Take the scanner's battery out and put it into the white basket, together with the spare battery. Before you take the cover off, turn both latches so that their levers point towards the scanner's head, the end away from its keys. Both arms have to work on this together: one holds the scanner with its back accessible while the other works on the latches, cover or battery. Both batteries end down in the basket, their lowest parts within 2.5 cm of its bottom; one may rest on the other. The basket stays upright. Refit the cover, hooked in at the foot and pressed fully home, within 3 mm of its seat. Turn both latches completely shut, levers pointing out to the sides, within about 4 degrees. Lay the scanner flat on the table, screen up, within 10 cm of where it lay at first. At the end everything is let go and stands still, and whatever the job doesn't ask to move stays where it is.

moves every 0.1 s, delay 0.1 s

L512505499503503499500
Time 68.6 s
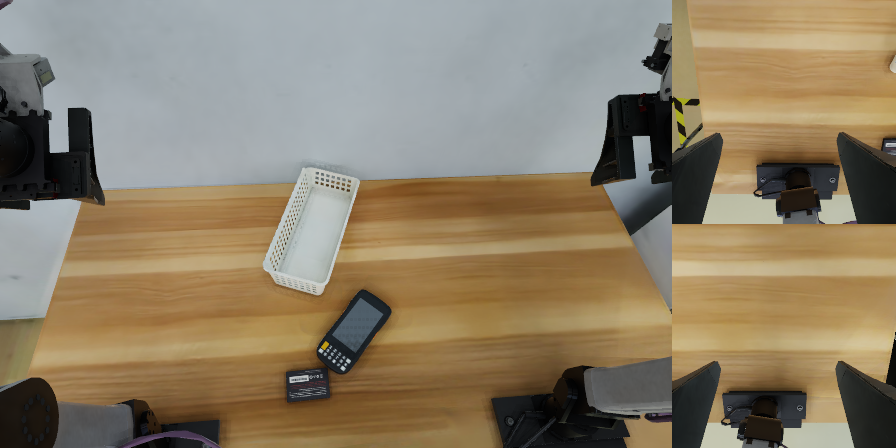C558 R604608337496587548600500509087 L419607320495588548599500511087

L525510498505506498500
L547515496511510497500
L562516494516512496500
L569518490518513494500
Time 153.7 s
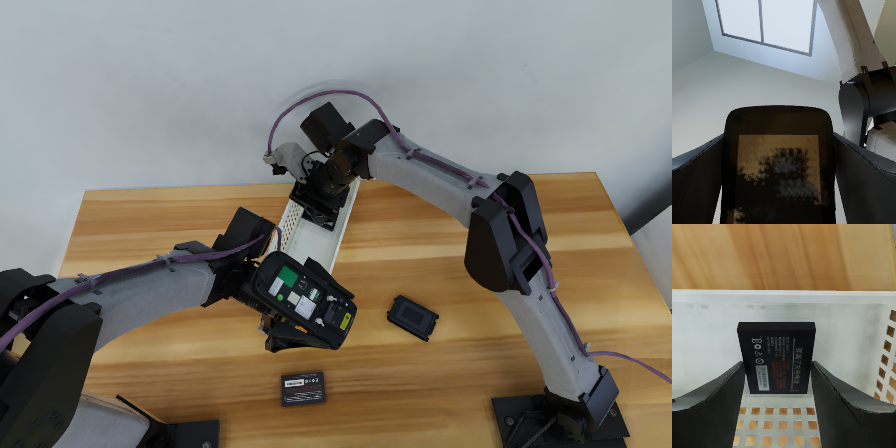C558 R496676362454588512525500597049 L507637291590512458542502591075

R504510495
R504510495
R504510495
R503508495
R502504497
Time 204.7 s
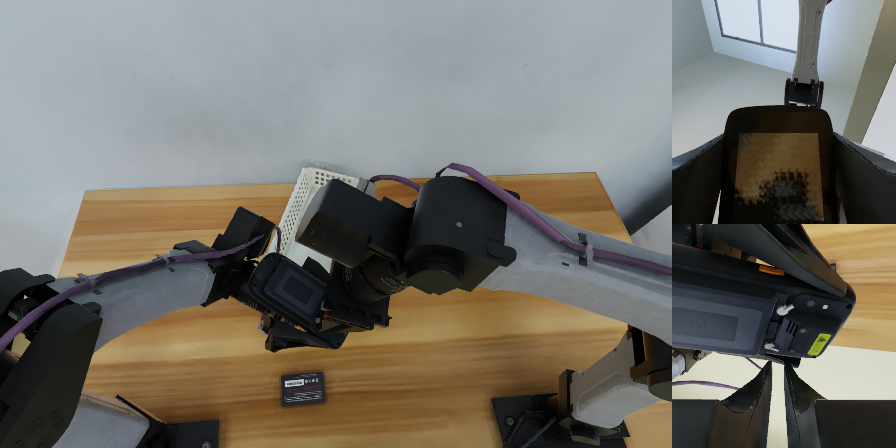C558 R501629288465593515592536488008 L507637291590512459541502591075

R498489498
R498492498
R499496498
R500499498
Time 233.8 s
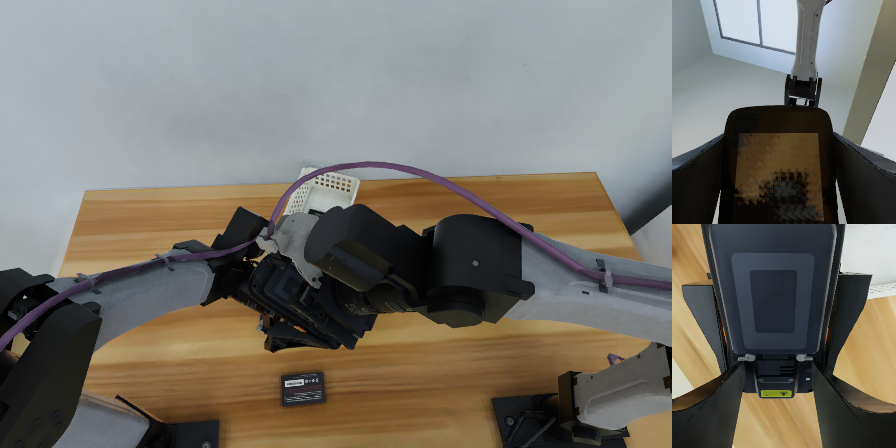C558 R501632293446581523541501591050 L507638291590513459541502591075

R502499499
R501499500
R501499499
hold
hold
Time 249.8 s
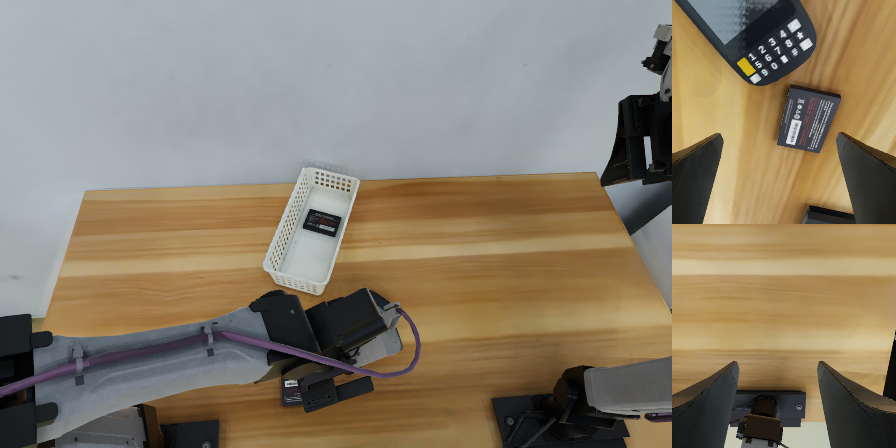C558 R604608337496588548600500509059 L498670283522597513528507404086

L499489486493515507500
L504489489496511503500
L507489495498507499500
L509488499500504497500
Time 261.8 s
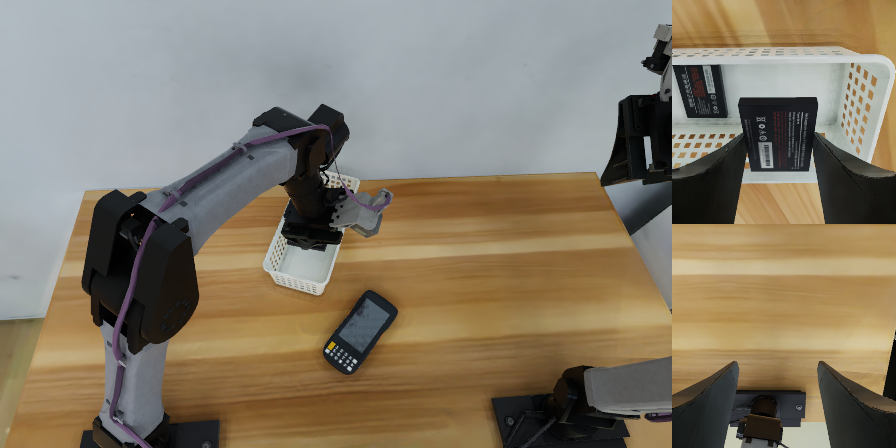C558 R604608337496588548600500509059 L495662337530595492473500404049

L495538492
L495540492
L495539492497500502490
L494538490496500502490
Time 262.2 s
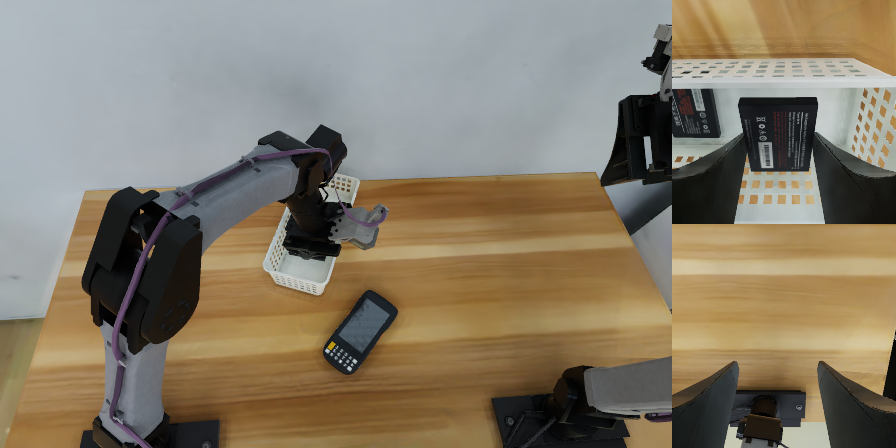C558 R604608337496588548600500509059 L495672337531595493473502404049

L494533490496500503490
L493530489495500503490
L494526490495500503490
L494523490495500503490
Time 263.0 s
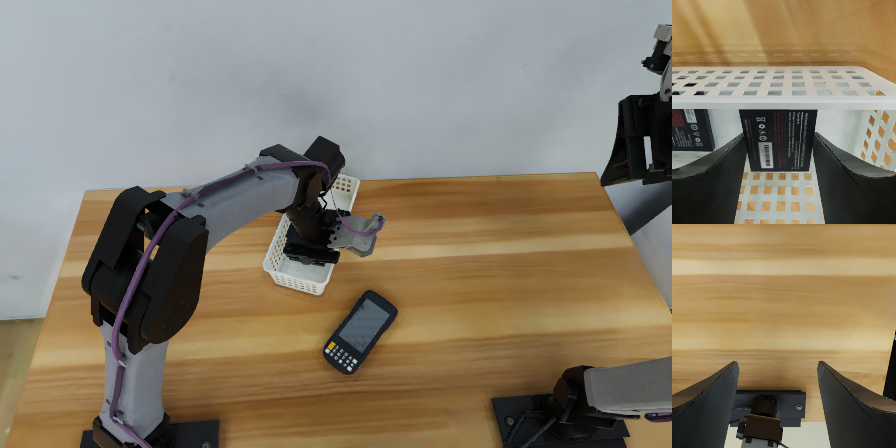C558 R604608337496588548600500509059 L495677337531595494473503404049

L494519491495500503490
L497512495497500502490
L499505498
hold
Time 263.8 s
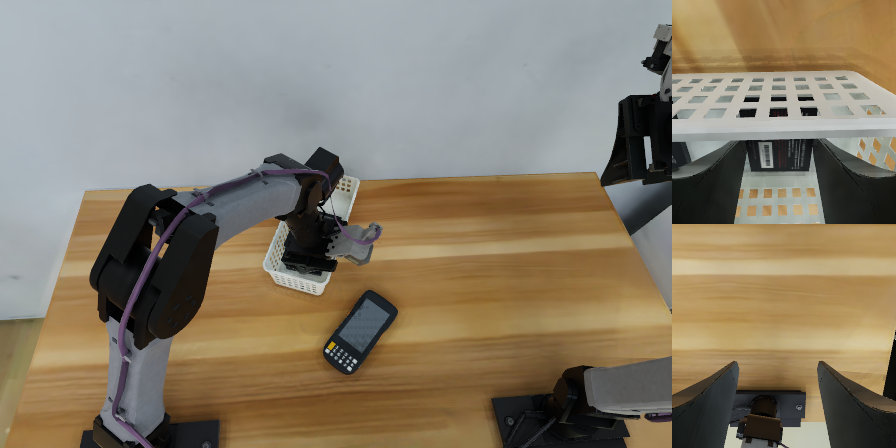C558 R604608337496588548600500509059 L493682335529595490473498404054

hold
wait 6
L500492500
L500484501
L501469502
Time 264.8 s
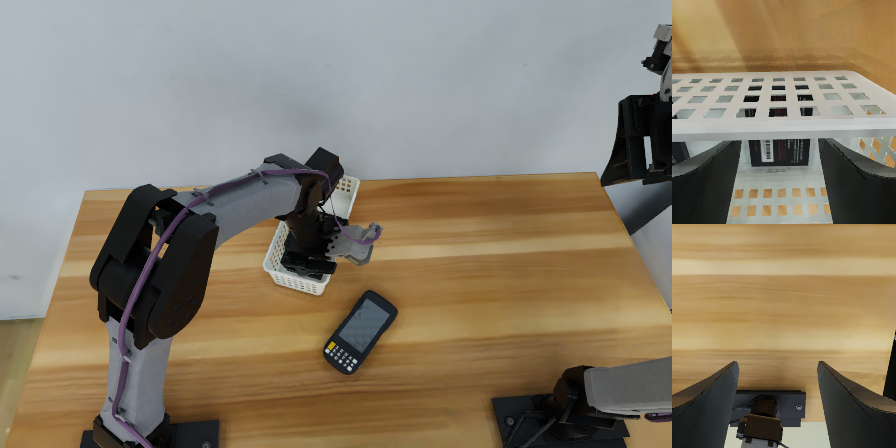C558 R604608337496588548600500509059 L493682334528595489473497404058

L504455507503500498500
L507440511505500497500
L507430511506500496500
L507429512508500495500
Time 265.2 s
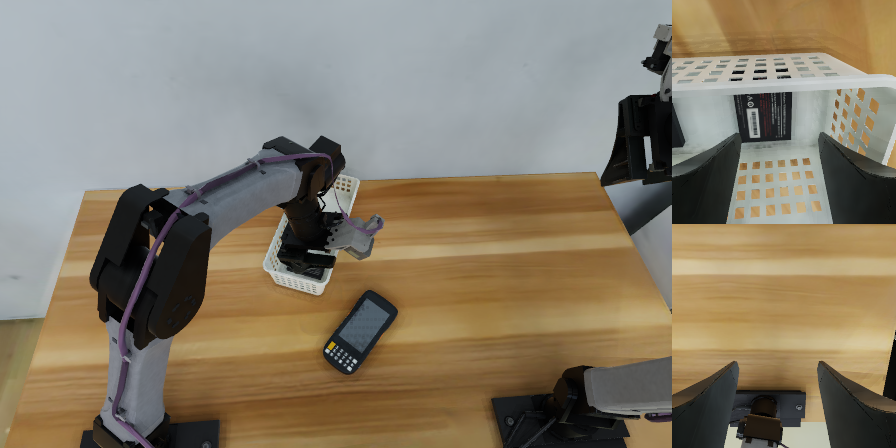C558 R604608337496588548600500509059 L492672333525595484473491404058

L507432511508500495500
L505446509507500496500
L504459508507500496500
L503475505505500497500
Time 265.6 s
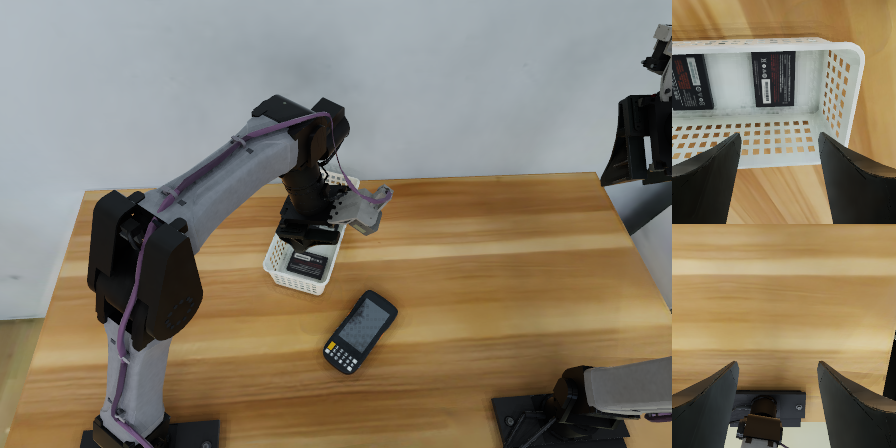C558 R604608337496588548600500509059 L493656335527595487473494404058

L502482503504500498500
L502484503504500498500
L502485503504500498500
L501485503504500498500
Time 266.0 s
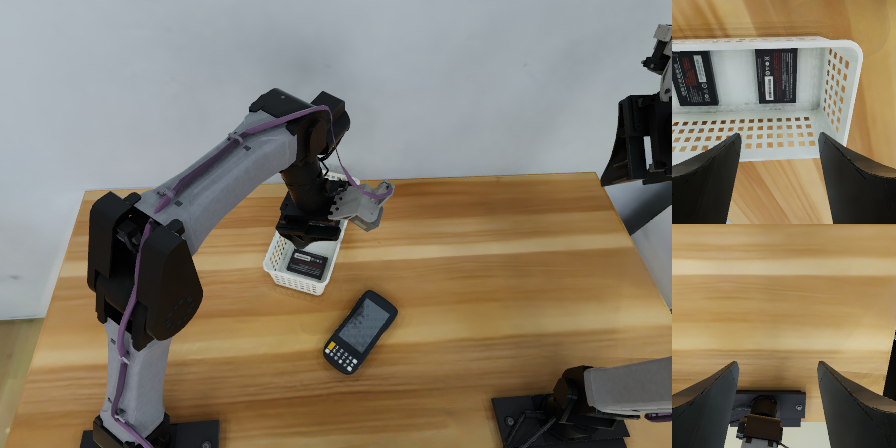C558 R604608337496588548600500509059 L493654335527595487473495404058

L501486503504500498500
L501487502503500498500
L501489501503500498500
L500491501
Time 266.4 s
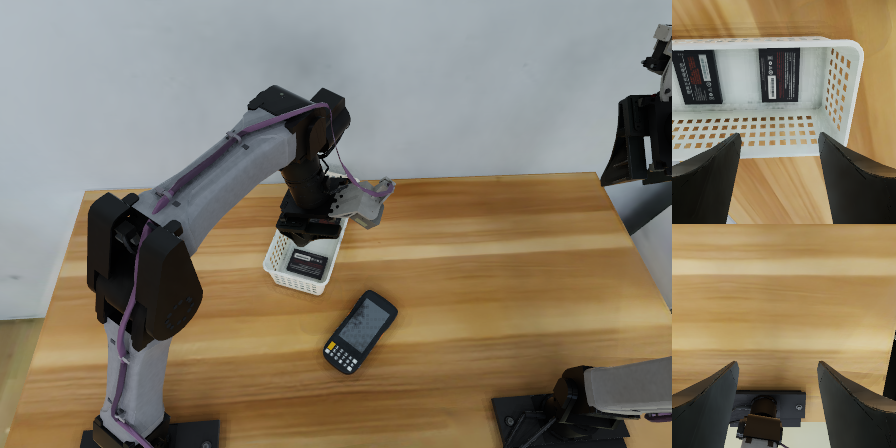C558 R604608337496588548600500509059 L494652336528595489473496404058

L500494501
hold
hold
L500502500
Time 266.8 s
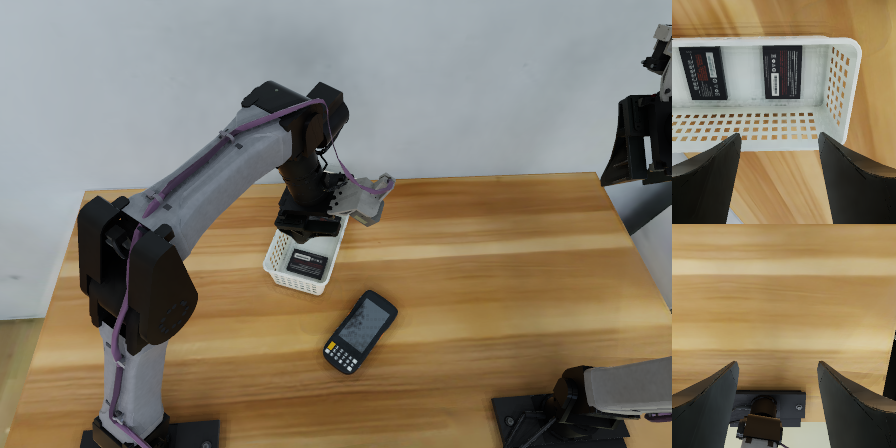C558 R604608337496588548600500509059 L494650336529595491473499404058

L500502500
L500502500
L500502500
L500502500
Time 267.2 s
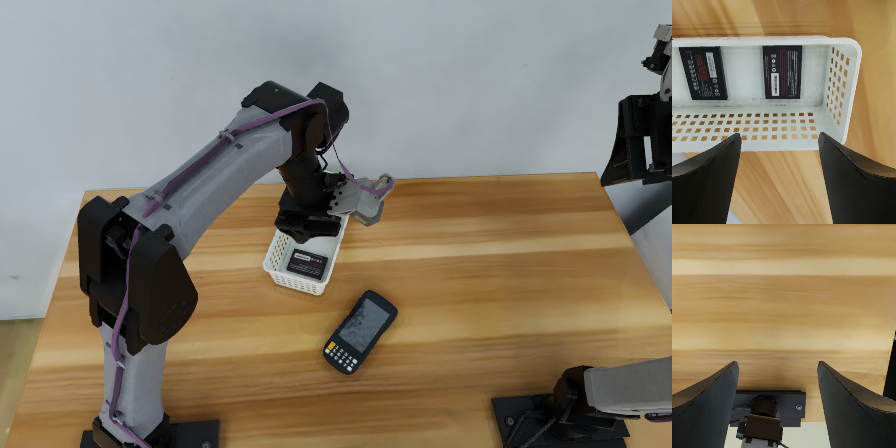C558 R604608337496588548600500509059 L494650336529595491473499404058

L500502500
L500502500
L500502500
hold
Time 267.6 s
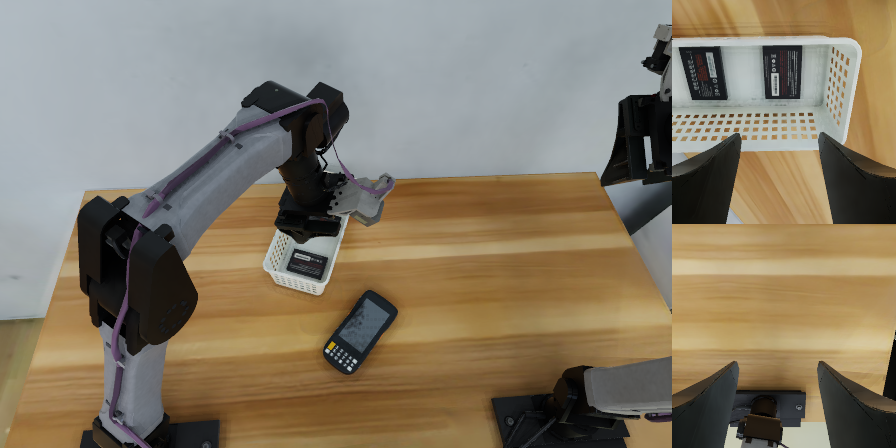C558 R604608337496588548600500509059 L494650336529595491473499404058

L500502500
hold
L500502500
L500502500
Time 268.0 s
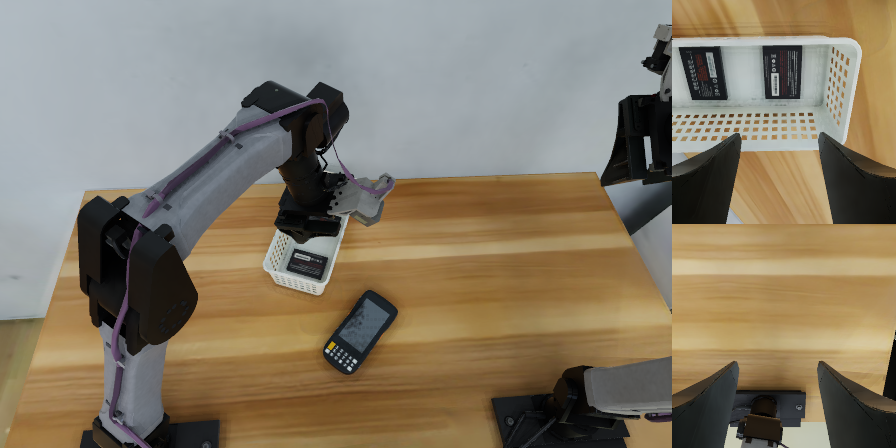C558 R604608337496588548600500509059 L494650336529595491473499404058

hold
L500502500
done
